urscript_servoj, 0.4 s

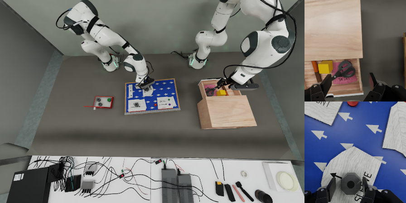R joints 25 15 27 -124 -21 146 39, 383 -51 162, 19 10 -98, 48 -88 0, 53. L joints -12 -12 9 -115 2 104 -3, 502 505 396, 0 0 -100, 0 -100 0, 72. Camera 833 38 1054, -33 -4 -94, 0 100 -4
servoj([0.4341, 0.2568, 0.4668, -2.1620, -0.3712, 2.5568, 0.6885]) # right
rq_move(104) # right
servoj([-0.2056, -0.2010, 0.1594, -2.0117, 0.0263, 1.8176, -0.0585]) # left
rq_move(48) # left

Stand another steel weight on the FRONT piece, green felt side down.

servoj([0.2864, 0.0282, 0.5001, -2.2931, -0.1057, 2.4737, 0.0334]) # right
rq_move(103) # right
